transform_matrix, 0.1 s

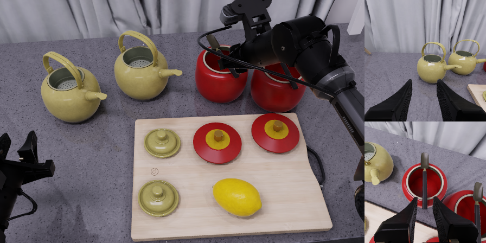R 530 -133 152, 62 21 -76, 32 -95 0, 26. L 358 283 160, 98 -2 -21, -2 -100 1, 39. Camera 15 32 641, 59 -5 -80, -9 -100 0
right matrix: 0.719 0.321 0.616 0.530 0.246 -0.947 0.206 -0.133 0.650 0.003 -0.760 0.152; gripper: 0.026
left matrix: 0.208 -0.018 0.978 0.358 0.008 -1.000 -0.021 0.283 0.978 0.012 -0.208 0.160; gripper: 0.039

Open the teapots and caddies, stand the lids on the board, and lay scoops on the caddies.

right matrix: 0.663 0.321 0.676 0.487 0.229 -0.947 0.225 -0.148 0.712 0.006 -0.702 0.194
left matrix: 0.208 -0.018 0.978 0.358 0.008 -1.000 -0.020 0.283 0.978 0.012 -0.208 0.160; gripper: 0.040
